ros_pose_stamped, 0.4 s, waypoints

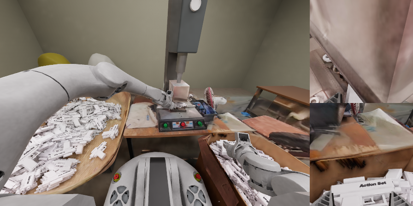R 252 -453 83, 71 -46 -54, -39 -89 24, 65. L 621 -146 117, 67 -41 -62, -53 -85 0, 42. Base. Camera -127 25 581, 87 -1 -49, -1 -100 1
right_pose: {position: {x: 0.2515, y: -0.4529, z: 0.0831}, orientation: {x: 0.869, y: -0.125, z: 0.436, w: 0.199}}
right_gripper: {position: 0.0646}
left_pose: {position: {x: 0.6212, y: -0.1462, z: 0.1169}, orientation: {x: 0.866, y: -0.247, z: 0.418, w: 0.118}}
left_gripper: {position: 0.0421}
base: {forward: 0.0000, left: 0.0000, turn_left: 0.000}

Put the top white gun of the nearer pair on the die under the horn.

right_pose: {position: {x: 0.2515, y: -0.4527, z: 0.0832}, orientation: {x: 0.869, y: -0.125, z: 0.436, w: 0.199}}
right_gripper: {position: 0.0655}
left_pose: {position: {x: 0.6211, y: -0.1464, z: 0.1169}, orientation: {x: 0.866, y: -0.247, z: 0.418, w: 0.118}}
left_gripper: {position: 0.0573}
base: {forward: -0.0001, left: 0.0000, turn_left: 0.000}
